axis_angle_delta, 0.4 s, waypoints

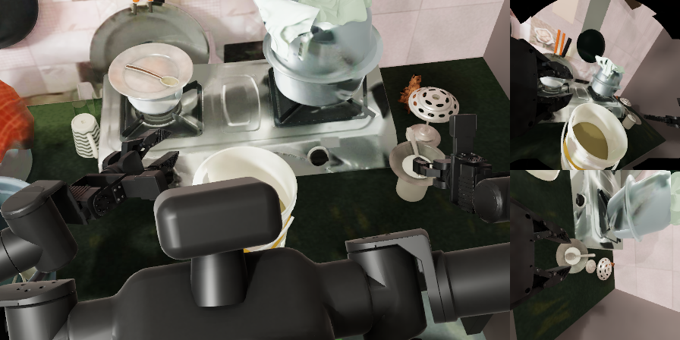R 441 -521 204, 76 -9 -64, -11 -99 0, 59. L 468 58 332, 73 -61 -30, -49 -16 -85, 39. Camera -350 14 1227, 63 -10 -77, -16 -99 0

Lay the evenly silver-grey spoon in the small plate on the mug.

right position: -0.4 0.0 0.3; rotation: -0.74 0.62 -0.25 0.1; gripper: 6.0
left position: 0.0 0.0 0.0; rotation: -0.32 -0.73 -0.61 0.1; gripper: 4.0
